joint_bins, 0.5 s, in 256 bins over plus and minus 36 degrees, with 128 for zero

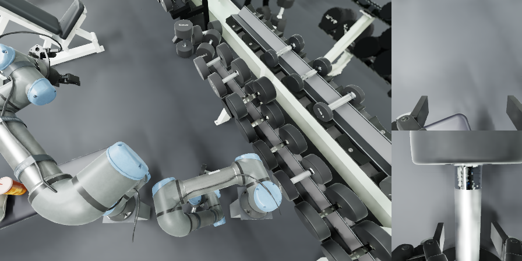R joints 16 -182 -125 37 90 121, 49 -37 85, 0 0 -100, -28 -96 0, 56. L joints -44 -73 -101 -76 71 40, 469 518 920, 46 -1 -89, 3 -100 2, 87. Camera -123 -35 1574, 47 -1 -88, -2 -100 0

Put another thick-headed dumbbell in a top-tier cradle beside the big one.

128 119 137 128 128 130 113 128 128 128 128 128 128 255
